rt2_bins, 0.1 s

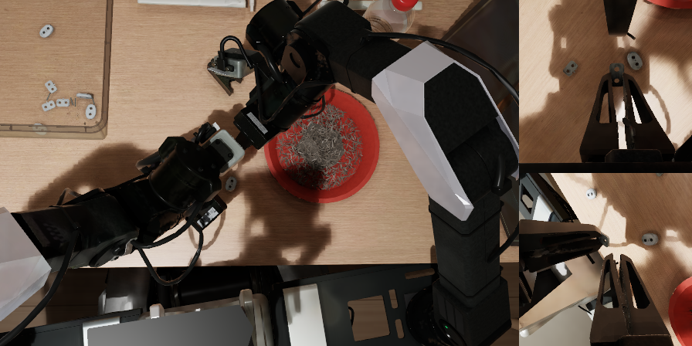R 260 -62 95, -40 61 -69, 39 -57 -73, 3. L 234 -23 84, 30 -44 -85, -82 -57 0, 8. Camera 149 -19 850, 10 -9 -99, -14 -99 8

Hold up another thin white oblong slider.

0 128 128 128 128 128 128 255 128 128 128 128 128 128 248
